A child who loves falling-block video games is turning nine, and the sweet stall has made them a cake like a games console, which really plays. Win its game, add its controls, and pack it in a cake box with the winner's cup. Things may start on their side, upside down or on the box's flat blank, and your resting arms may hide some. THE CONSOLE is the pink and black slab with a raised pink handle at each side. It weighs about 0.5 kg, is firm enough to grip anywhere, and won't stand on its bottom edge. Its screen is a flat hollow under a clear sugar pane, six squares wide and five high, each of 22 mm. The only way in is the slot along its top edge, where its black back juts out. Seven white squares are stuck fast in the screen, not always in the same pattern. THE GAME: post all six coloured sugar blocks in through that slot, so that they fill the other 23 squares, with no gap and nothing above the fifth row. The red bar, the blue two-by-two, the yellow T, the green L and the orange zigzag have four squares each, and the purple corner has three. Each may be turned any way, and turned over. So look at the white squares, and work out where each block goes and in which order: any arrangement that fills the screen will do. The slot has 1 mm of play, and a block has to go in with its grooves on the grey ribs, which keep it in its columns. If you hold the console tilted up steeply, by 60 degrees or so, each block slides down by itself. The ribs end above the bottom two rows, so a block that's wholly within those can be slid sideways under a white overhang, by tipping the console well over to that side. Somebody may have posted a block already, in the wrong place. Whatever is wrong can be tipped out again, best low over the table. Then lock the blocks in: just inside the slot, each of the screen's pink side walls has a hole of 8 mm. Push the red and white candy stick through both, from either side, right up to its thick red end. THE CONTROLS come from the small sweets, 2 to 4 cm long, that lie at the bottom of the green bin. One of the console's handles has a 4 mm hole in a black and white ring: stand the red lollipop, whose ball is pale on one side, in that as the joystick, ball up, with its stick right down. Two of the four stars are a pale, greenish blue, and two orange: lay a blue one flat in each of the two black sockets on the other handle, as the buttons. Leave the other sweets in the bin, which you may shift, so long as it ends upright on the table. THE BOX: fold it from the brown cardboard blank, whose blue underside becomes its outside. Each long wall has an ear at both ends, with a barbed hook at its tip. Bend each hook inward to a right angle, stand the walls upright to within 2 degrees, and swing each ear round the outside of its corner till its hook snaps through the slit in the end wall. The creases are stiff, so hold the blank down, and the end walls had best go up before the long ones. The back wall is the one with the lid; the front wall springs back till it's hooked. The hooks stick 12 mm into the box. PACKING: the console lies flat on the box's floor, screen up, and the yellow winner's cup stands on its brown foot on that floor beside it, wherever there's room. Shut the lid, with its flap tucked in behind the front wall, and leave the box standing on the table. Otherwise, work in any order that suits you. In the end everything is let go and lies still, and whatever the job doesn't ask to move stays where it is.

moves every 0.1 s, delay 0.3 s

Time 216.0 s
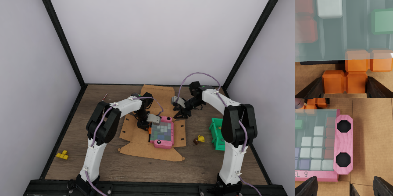C547 R541677380438578503509502600056 L500697367522597496488499401042

L507501498
L507501498
L507501498
L507501498
L506501499
L504501500
L503501500
L503501500
L503501500
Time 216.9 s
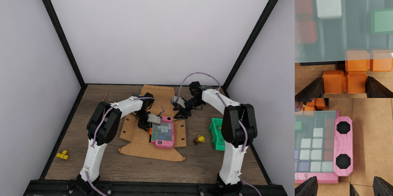C547 R541677380438578503509502600056 L501697366522597496488499401042

L503501500
L503501500
L503501500
L503501500
L503501500
L503501500
R504507488500500502494 L502500499500499499500
R508514476500500504494 L502499498500498499500
R509521464500500506487 L502499498
R507515463503500509491 L502499498
R506509470508500511494
R498511482509500510500 L498500499
R492517491509499508500 L497500499
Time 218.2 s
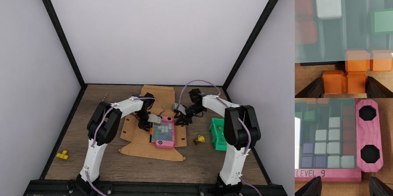C547 R543685370438578498509509599045 L502697366522597496488499401042

R486520502508499506500 L497500499
R485523506506499505500 L497500499
R487516506504499504500 L502499499
R491512504502500503500 L507499499
R493510502 L512499498
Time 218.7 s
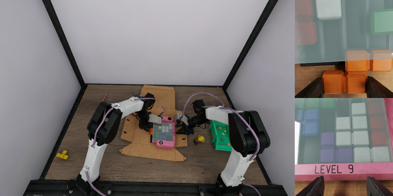C547 R543693361433574503509505599042 L503697366523597496489499401042

R493510502 L517500498
R493510502 L517500498
R493510502 L516500499
R493510502 L513500499
R493510502 L511500499
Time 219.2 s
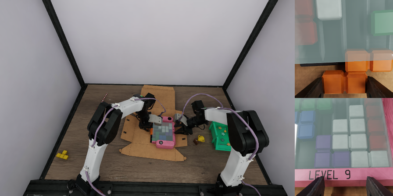C547 R543694362431573504509503600042 L503697366522598497490499401042

R493510502 L503500501
R493510502 L495500503500500498500
R498500502 L495500502
R504489502 L496500502
R506477509501500500500 L496500501
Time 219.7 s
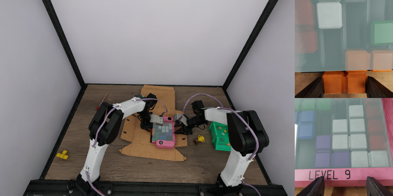C547 R543694362431573504509503599042 L505697366522598497491499400042

R508464516501500499500 L496500501
R507462518 L496500501
R503467522502499497510 L496500501
R500478518499499496510 L497500501
R497484518498499494507 L496500501
R498492517497499494500 L497500501
R499499510496499494500 L496500501
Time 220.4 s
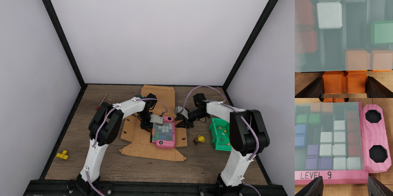C547 R543683369432573506509501600047 L505697366522598497491499400042

R499500507496499495505 L496500501
R499499506497500495505 L496500502
R499498507498500496500 L496500501
R499498508499500496500 L497500501
R499499508498500496500 L497500501
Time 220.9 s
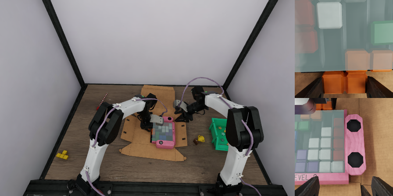C547 R542679375435576505509502600054 L505697366522598497491499400042

R500499509498500496500 L496500501
R500500507498500497500 L496500502
R500501503 L496500502
R501502501 L496500502
R500503500 L496500501
